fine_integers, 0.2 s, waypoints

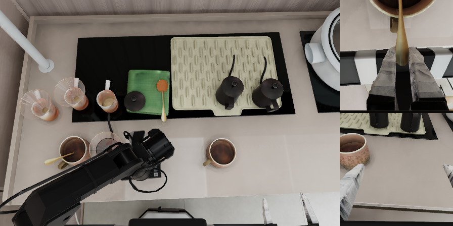R 130 -322 136, 98 7 -17, 7 -100 4, 101. L 203 58 97, -5 -11 -99, 7 -99 11, 16. Camera 154 -1 853, 30 -1 -95, 0 -100 1
12979,-32173,13569,-23890,-1246,-20057,10100,20333,5768,9732,30303,1017,-863,1631

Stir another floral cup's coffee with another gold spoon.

13858,-32165,14481,-24168,-1091,-19521,10100,20315,5777,9728,30319,1003,-843,3400
